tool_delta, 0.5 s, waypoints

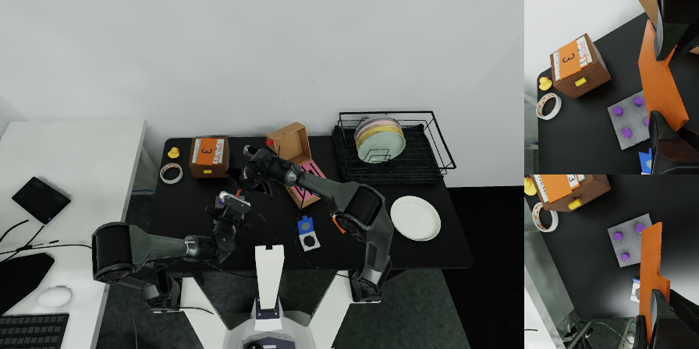R -69 823 443, -31 93 19, 87 36 -33, 3. L -104 858 392, 4 62 78, 87 36 -33, 3. Camera 1078, -1 86 51, 100 1 0

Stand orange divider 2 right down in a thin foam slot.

R499502501499500500497 L501502500499499498497
